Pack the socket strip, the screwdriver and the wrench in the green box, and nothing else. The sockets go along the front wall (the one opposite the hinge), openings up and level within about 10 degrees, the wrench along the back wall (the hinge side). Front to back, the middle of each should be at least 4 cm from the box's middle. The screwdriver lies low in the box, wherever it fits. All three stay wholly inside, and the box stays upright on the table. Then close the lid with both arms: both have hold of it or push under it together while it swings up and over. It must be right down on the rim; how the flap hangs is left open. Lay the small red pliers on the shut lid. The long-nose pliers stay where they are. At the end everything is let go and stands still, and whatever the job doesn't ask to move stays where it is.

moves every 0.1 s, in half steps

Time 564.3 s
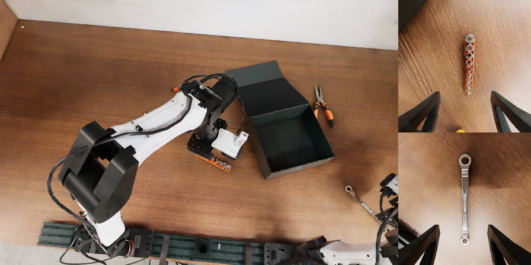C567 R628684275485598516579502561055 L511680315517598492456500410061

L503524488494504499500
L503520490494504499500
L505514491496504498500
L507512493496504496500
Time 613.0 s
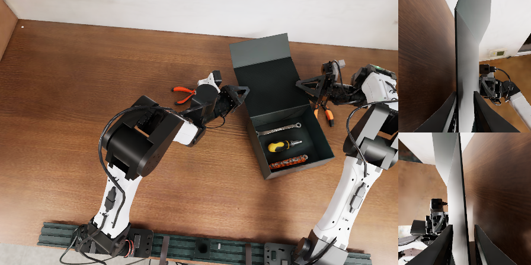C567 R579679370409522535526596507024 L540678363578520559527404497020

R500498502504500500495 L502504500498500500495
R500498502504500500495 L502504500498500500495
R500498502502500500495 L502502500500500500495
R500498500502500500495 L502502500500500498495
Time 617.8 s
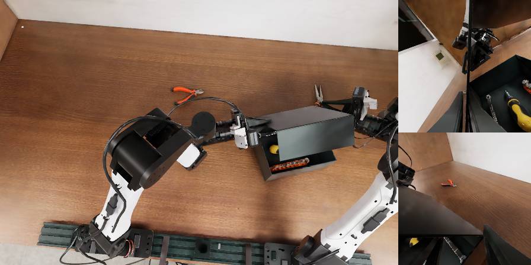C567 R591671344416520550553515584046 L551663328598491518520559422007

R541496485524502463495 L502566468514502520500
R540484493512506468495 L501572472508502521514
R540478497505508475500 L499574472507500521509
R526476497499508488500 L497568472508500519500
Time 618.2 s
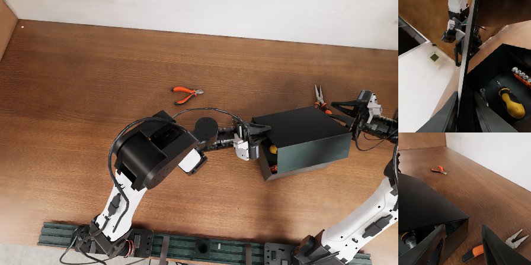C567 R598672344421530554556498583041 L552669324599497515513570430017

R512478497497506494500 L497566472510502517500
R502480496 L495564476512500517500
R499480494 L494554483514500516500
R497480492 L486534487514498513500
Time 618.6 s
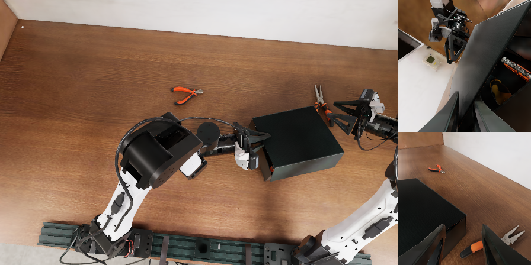C567 R599671345422531555558499582041 L553675322599501514508579439016

R499482494 L481522490509498511500
R500484496 L473518493507498509500
R502490498 L467512494505500509500
L467514492503500510500
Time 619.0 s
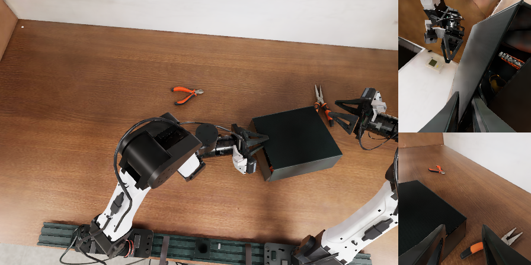C567 R598669344423532555558497582041 L551676321599503514505585448016

L467514494503500510500
L463508490501500508500
L458504489497500506500
L462502488493500505500
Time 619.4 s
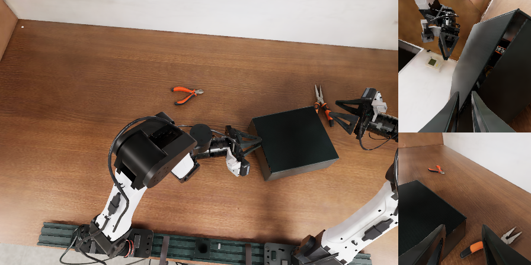C567 R599669344423532555558497582041 L547678320599506515502588452016

L469494490492500501500
L475488489492500499500
L475486489492500499500
L475484489494500499500
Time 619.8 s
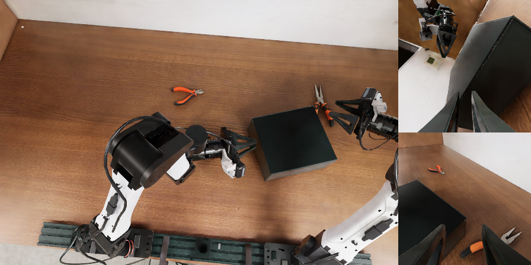C567 R599669344423532556558497582041 L543679319598508516500588452016

L473484491494500497500
L475484491494502497500
L481488492492502499500
L487486491492502499500
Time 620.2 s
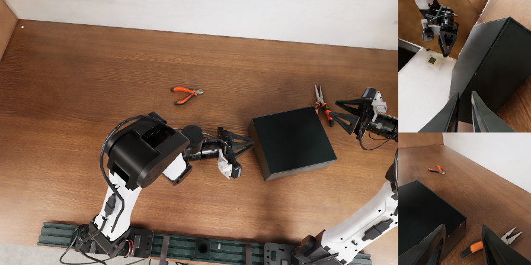C567 R599669344423532555558497582041 L541678319598507516501588453016

L489488493492502497500
L489492493492500499500
L489494493490500499500
L489494493490500499500
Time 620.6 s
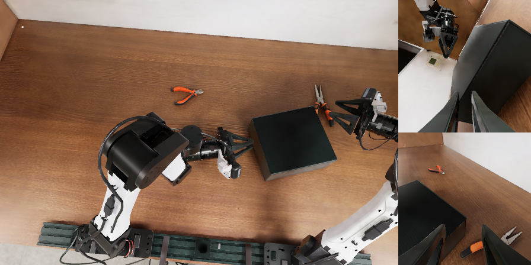C567 R599669344423532555558497582041 L540678319599507515500589454016

L494494497492500499500
L496496498492500499500
L498498498494500499500
hold
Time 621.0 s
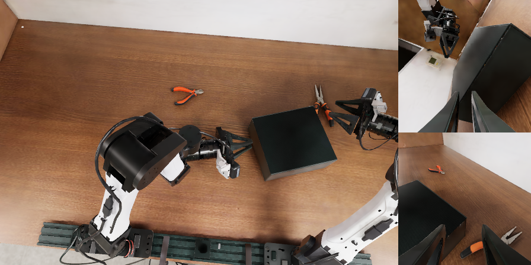C567 R599669344423532555558497582041 L540677318599507515501587451016

hold
hold
hold
R520472502502504498508 L500476500498500502500
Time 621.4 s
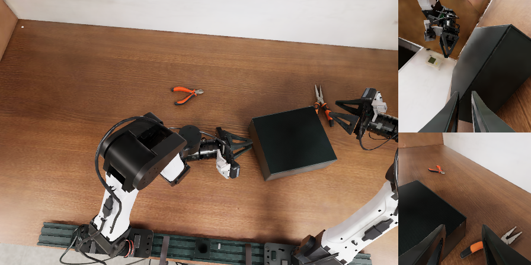C567 R599669344423532555558498582043 L540677318599508515500586449016

R541444503505508495508 L500452500
R556434499507512493521 L503432526500494500500
R558432495509514493517 L504436552500488500500
R551440488507514495508 L509444575498484502500
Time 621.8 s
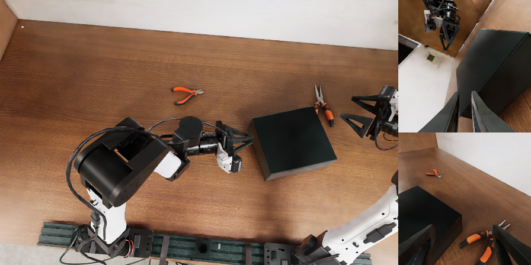C567 R606662341427532560564501577065 L539670321598513516498584445016

R536456496507508495500 L509452563504486500500
R540464493507510495500 L506474570502486500506
R547470487507514493500 L499504577495484507506
R560470477505518495500 L497524593487480512500
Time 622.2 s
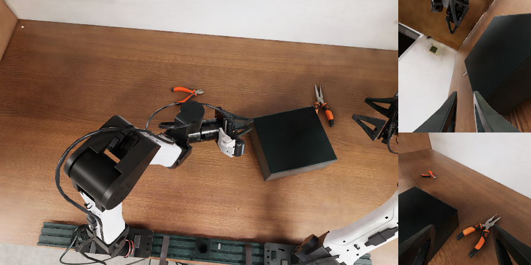C567 R613659338431532565569500572066 L539667331596516522500582443021

R548470482505514495500 L499526577491482509500
R525480493504508498500 L495536575489482511509
R509484505504502496500 L489544580484482514509
R503484508 L485546594482478514505
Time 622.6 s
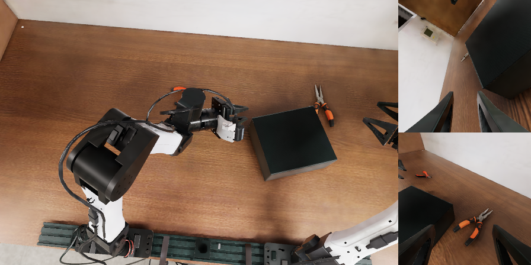C567 R617658336435532569573500569066 L536671341592525529499576435029

R501484508505498495500 L489534578489482511500
R501484508505498495500 L486534574487482512510
R501484510505498495500 L481540579484482514509
R503486508 L474544592482478516505
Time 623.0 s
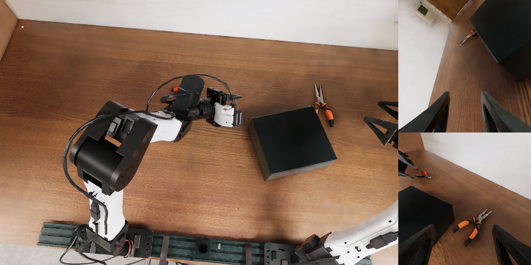C567 R618657336435532569573499569066 L532676352588535533500569428038

R501488506 L482534571489484511500
R498492504 L478532567489484511510
R498494502 L470536570482484514509
R498496502 L466536574482482514505
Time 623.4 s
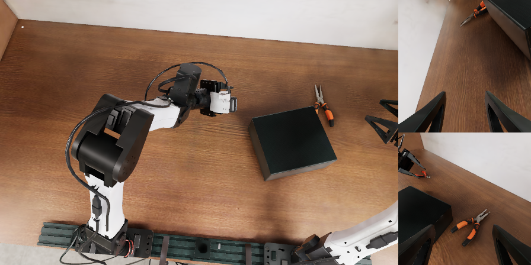C567 R618656336435532569573498569066 L527680361582545536502561420047

R498498502 L459530579482480514510
L454532576478478517510
L463528565482482514505
L455524564480482514509
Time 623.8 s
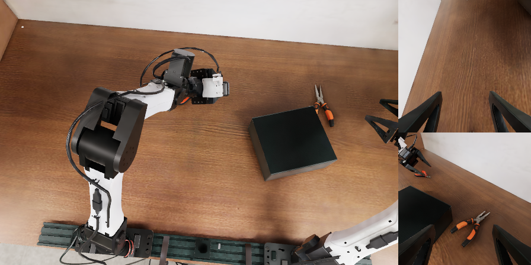C567 R618656336435532569572497569066 L520682369575555537505551414057

L447524561472480517509
L436518560468478520506
L432512556470478522500
L435504544470482522500
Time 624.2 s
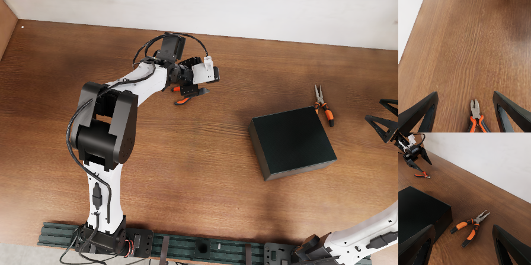C567 R618656336435532569572497569066 L509683375564570531511532406066

L435502534468482520500
L436496522468484520500
L437492511468486518500
L461498515481492512500
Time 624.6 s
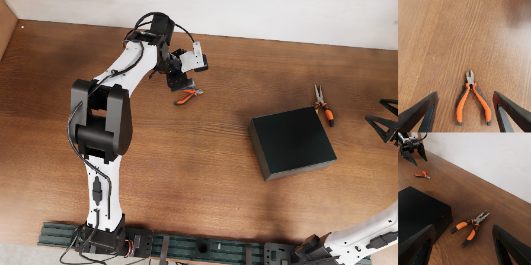C567 R618655336435532569572497569066 L497679374553583518518510402066

L469500512485494508500
L472504499483494508500
L476508499485496506500
L485524508493498505500
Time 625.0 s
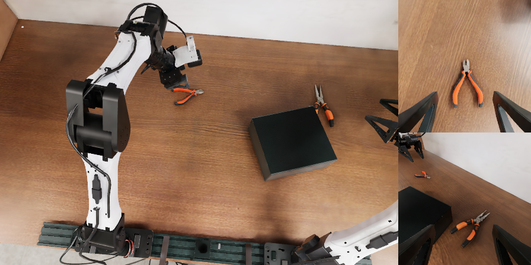C567 R618655336435532569572497569066 L491675373550586512522501402066

L495540509
L500550504
L500556500494502503500
L499558494491502505500
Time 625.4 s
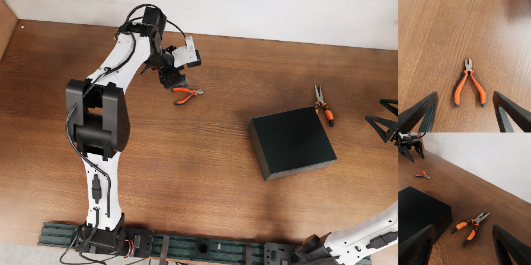C567 R618655336435532569572497569066 L491677373550586513522502403066

L499556494491502505500
L500558496492502503500
L499562494492502503500
L499558494490502503500
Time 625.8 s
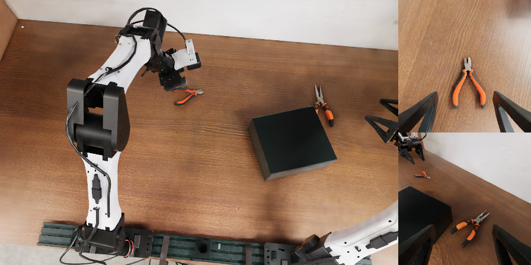C567 R618655336435532569572497569066 L491679373549586513522502403066

L499548494492502503500
L500542498492502503500
L500540498492502503500
L500538498494502503500
